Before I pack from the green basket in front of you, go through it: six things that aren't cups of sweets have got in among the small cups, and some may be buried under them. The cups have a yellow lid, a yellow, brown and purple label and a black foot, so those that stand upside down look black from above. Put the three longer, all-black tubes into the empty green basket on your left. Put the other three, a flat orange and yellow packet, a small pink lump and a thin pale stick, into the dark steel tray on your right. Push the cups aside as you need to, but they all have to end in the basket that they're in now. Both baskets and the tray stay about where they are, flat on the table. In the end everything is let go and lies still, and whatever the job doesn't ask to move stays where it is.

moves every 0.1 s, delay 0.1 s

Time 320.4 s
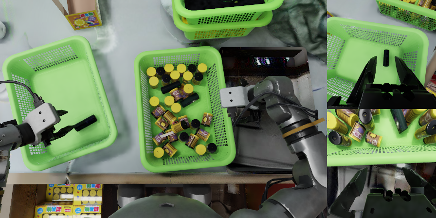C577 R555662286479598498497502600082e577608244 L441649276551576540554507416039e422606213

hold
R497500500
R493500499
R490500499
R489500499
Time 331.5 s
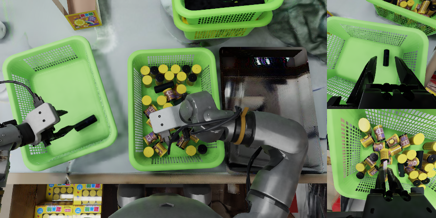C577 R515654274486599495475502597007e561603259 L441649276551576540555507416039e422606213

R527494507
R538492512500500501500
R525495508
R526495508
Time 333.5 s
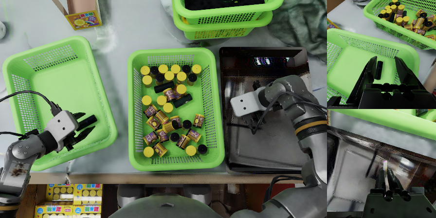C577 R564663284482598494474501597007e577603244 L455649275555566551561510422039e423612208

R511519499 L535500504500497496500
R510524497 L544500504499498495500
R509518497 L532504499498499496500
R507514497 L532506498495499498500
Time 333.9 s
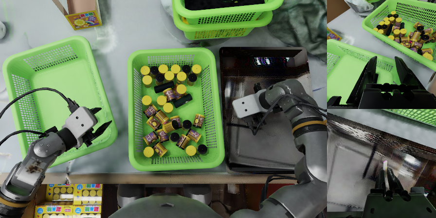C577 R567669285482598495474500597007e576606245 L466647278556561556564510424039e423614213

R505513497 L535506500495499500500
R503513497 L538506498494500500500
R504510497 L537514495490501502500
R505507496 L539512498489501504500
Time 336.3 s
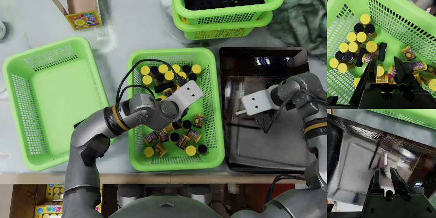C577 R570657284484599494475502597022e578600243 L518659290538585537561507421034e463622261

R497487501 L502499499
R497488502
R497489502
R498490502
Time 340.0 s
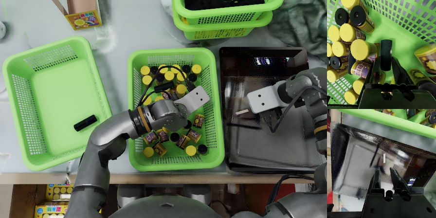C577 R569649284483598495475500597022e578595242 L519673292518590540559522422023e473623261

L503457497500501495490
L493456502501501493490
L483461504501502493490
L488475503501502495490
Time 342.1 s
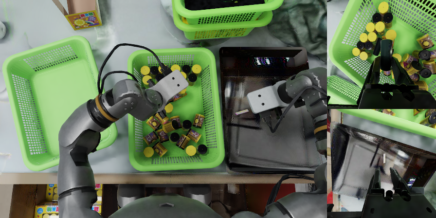C577 R569649284483598495475500597022e578595242 L503653295526590536561514422023e457615262

L463489505498499499490
L464492502497499499490
L461491503498498499490
Re498494502 L460492502498498499490
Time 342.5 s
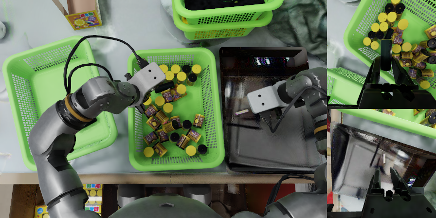C577 R569649284483598495475500597022e578595242 L488649296527591533563509423023e446608259

Re498493502 L459493503498498500490e474479482
L461496501498498500490e476480481
R501503498 L460500499497498500490
L458503498497497500490
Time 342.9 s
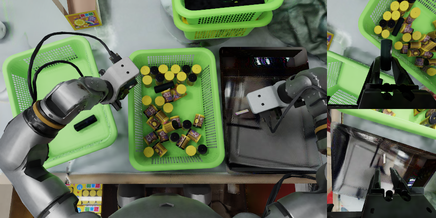C577 R569649284483598495474501597022e578594242 L476646296527591532565507424023e438602253

R500498502 L459502499
R500498501 L456502499499497500490
L458503499498498500490
L457507498497498501490
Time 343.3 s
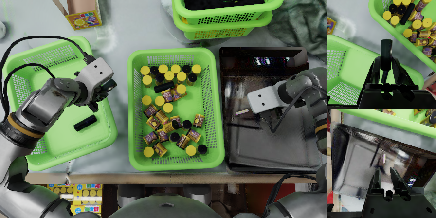C577 R569649284483598495475501597022e578594242 L462645295528591530567504426023e432599245

L454510498497497502490
L454511497498497501490
L457519497497497501490
L460525498497498502490
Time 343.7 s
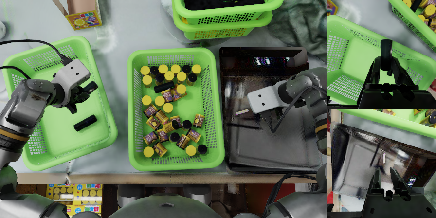C577 R569649284483598495475501597022e578593242 L448648294528592528569501427023e429598241

L462528499496498503490
R492500501499500499500e497493502 L465531499497498503490
R485500501499501498500e496491503 L469536499497498502490
R483502499498501497500 L472535498497498502490
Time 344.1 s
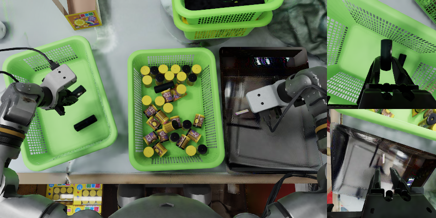C577 R568648285483598496474500597022e577592243 L438657293527593525570499428023e428602240

R475504496496502496500 L479531499498499502490
R466501498497501495500 L482527498498498503490e502519503
R466501498498501495500 L487523497499499503490
R467502496498501494500 L489516498500498503490
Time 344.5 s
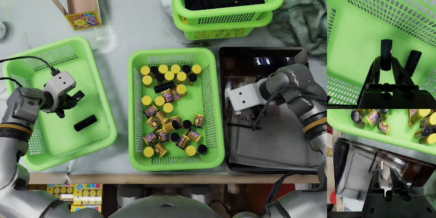C577 R558648285487599494475503597022e575590245 L434669293526594522570497429023e429608242

R465501496499502493500 L491509501
R464501496499501494500 L493511499
R464502494499502494508 L492509498
R463503494499502494508 L492506497
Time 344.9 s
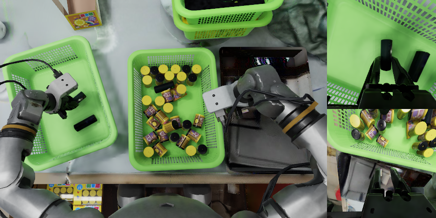C577 R545648283494599492477506597024e571588249 L434672293526594523570498429023e430611243

R464502494500502494505 L492504497
R464503494501502495505 L492504496499499502517
R463503493501502495505 L492504496499499501517
R464503492501502495500 L492505496499499502514
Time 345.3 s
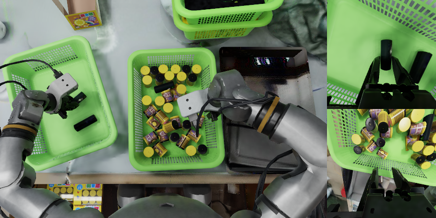C577 R532650280500600491478509597032e563588256 L433673294526594523570498429031e430611243

R465504492501503494500 L494502497
R465505491502503494500e467511516 L497500499
R469505492502502495500e470512513 L498499499
R483501499503503498500 L496488498
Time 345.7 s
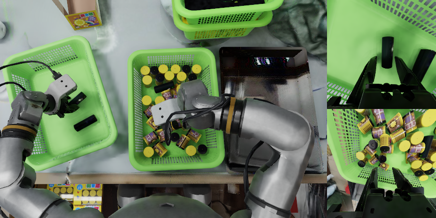C577 R519652276507599490479511597034e552590262 L432673293525594523571499429039e430611243

R495498505503502500500 L496476497
R498498505 L496465497
R498499504 L497465496
R499499503 L498469497
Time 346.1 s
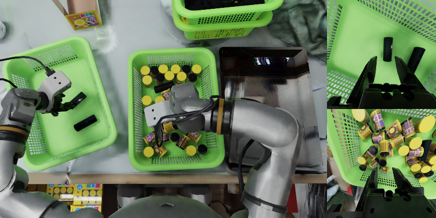C577 R517652275508599491482510598034e549591263 L431664293524594524571500429039e429607241

R499499503 L498475496499500499500
R499500502 L498484497
L497487498
L499487499
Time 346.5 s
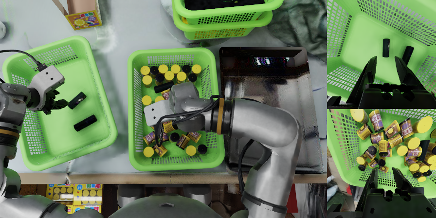C577 R517652276508599492482509598034e549591263 L431656292525594523571499429039e428603240

L497487499
L497489498
L498491499
L498492499
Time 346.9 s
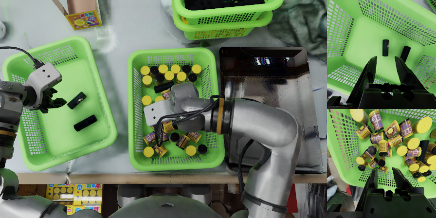C577 R517652276508599492482509598034e549591263 L431652292525594523570498429039e428601239

L497492499
L497492499
L497493499
L498496499
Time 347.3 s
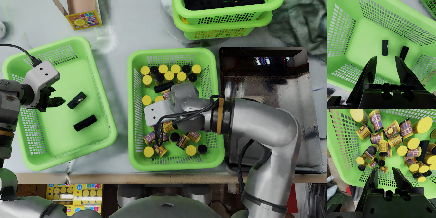C577 R517652276508599492482509598034e549591263 L431649293525594523570498429039e428600239

L498498499
L498499499
L498499499
L498499499
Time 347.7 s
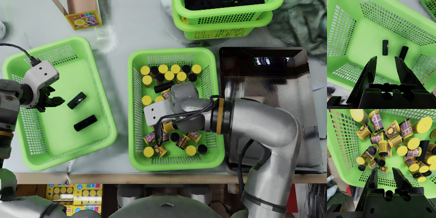C577 R517652276508599492482509598034e549591263 L431649292525594523571498429039e428600239

L498499499
hold
hold
hold
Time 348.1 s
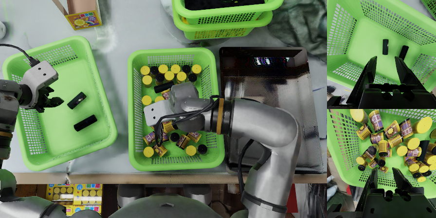C577 R517652276508599492482509598034e548592263 L430649292525594523571499430039e428600239

hold
R491504498500500498500
R481509496501499496500
R477518494501500495500
R479524494502501494500
R491526497501501496500
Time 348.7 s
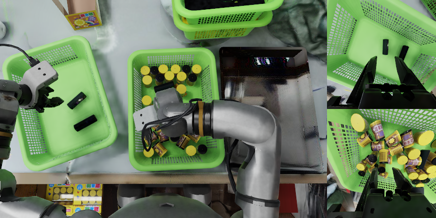C577 R510657274512599493479510597034e541595265 L430649292525594523571499430039e428600239

R502523501502502497500
R508519504502501498500
R506517502
R504515501
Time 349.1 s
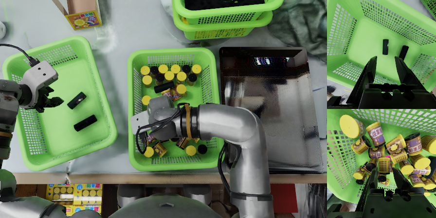C577 R509665273515599493481509598034e537601265 L430649292525594523571499430039e428600239

R504515500
R503509500
R503505501
R502502501500500499466
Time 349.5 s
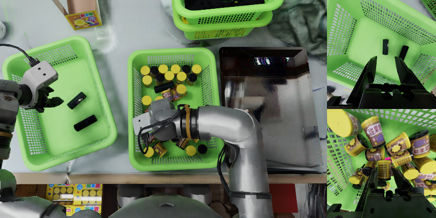C577 R509669273515599494481509598034e538604265 L430649292525594523571499430039e428600239

R502501500500500499466
R501501500500500499472
R501501499500499499472
R501501500500499499472
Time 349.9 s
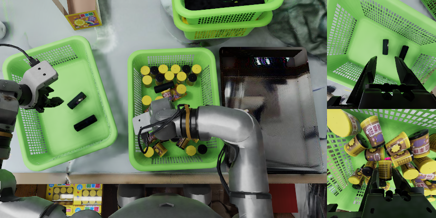C577 R509669273515599494481509598028e538604265 L430649292525594523571499430039e428600239

R502493500
R502485500
R502473501498500503490
R501466500496500506490
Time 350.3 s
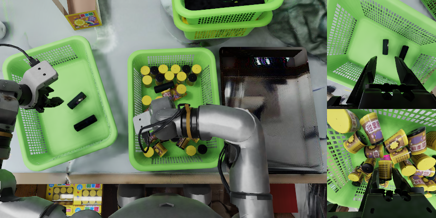C577 R511666274516599495480508598028e539601265 L430649292525594523571499430039e428600239

R506467506494499510490
R509473509493498511490
R507484508496499508490
R500492503498498504490
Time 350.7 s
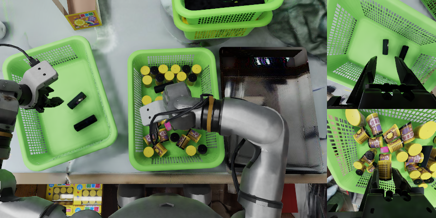C577 R514656277507599489480512597028e546595264 L430649292525594523571499430039e428600239

R497497501
R499497502
R499497502
R499497502
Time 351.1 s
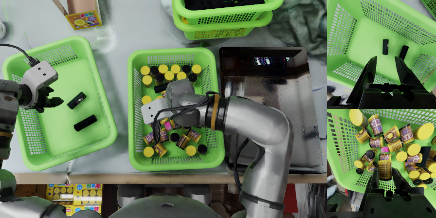C577 R514656277505599488478513597028e547594264 L430649292525594523571499430039e428600239

R499497502
R499498501
hold
hold
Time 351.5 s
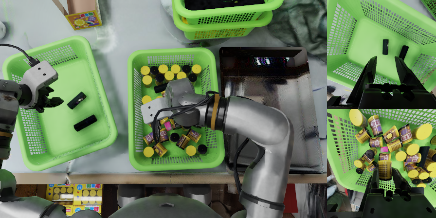C577 R514655277505599488479513597028e548593264 L430649292525594523571499430039e428600239

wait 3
R507496507499500503490
R515492513497500506490
R524496520496500510490
R529504521495498511490
R526507518495498510490
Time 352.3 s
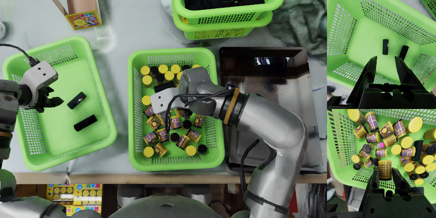C577 R519653283496599486479513597028e553593262 L430649292525594523571499430039e428600239

R519518513497498507490
R513531508498498504490
R510534505499499503490
R507531503
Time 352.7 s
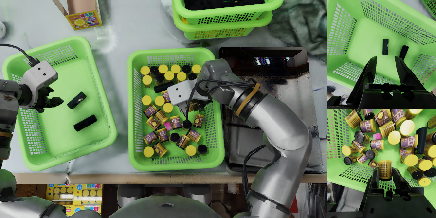C577 R526660287488598481476515596028e558599261 L430649292525594523571499430039e428600239

R506529502
R503525500
R501520500
R501512499
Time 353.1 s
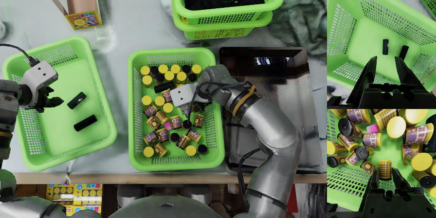C577 R527669288486597482476514596028e557604261 L430649292525594523571499430039e428600239

R501508498
R501506498499500500517
R501506498499500500517
R501504497499500500515
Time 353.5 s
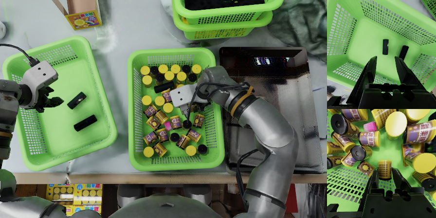C577 R527671288486597482476514596036e556606261 L430649292525594523571499430039e428600239

R501502497
R501491498
R502481499498499499500
R500468498499493500500
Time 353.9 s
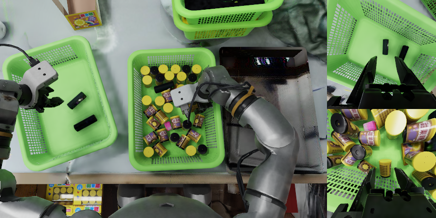C577 R528669289487598483476514596044e557605261 L430649292525594523571499430039e428600239

R497462497500488500500
R493468493501482500500
R490479491501479500500
R489489490501477500500
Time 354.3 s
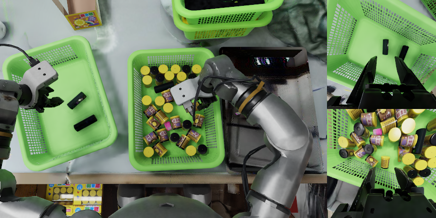C577 R527657288490598483463512592044e558598261 L430649292525594523571499430039e428600239

R489492491501478500500
R488494492502477499500
R487496491502477499500
R487497491502477500500
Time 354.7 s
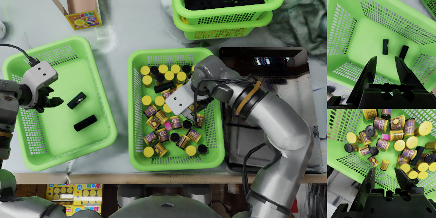C577 R524654286495598483440510579044e557596261 L430649292525594523571499430039e428600239

R488498490502477500500
R488498491502477499494
R488498490502477499494e490491503
R488498490501477499494e490491502
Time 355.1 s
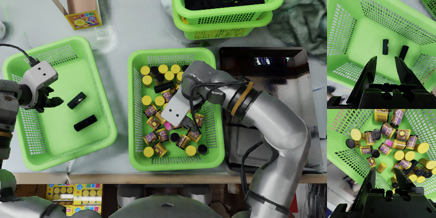C577 R520652284500599487421508561041e555595262 L430649292525594523571499430039e428600239

R490500489501478499500
R489501488500478499495
R490500490502478499500
R489500490501477499495
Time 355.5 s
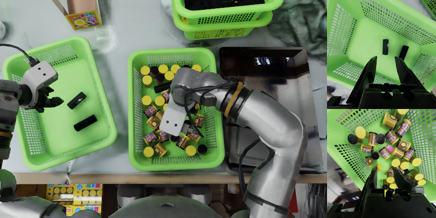C577 R516651281504599490408507538035e551592263 L430649292525594523571499430039e428600239

R489499491502478499500
R488500490502477499500e488493502
R488500491502478500500e488492501
R490505489501478499500
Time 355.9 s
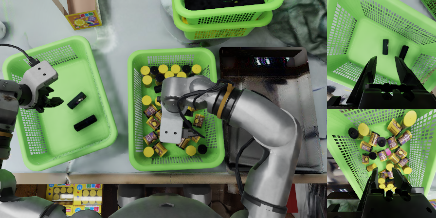C577 R512650279507600495401507512032e548591263 L430649292525594523571499430039e428600239

R492508489500479498495
R495506493500485499500
R497507495500490499500
R499508497500493499500
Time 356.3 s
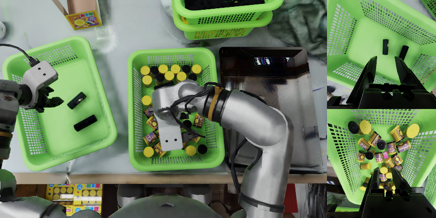C577 R510652277508600499401508490027e545590264 L430649292525594523571499430039e428600239

R499510496500494499500
R499510496499494499500
R499510496499495499500
R499510495499495499500
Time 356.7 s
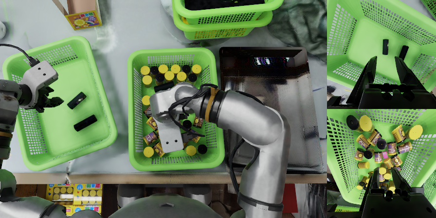C577 R509654276509600501402509483027e544591264 L430649292525594523571499430039e428600239

R500509496499496499500
R501507496498497499500
R501506496
R502504497
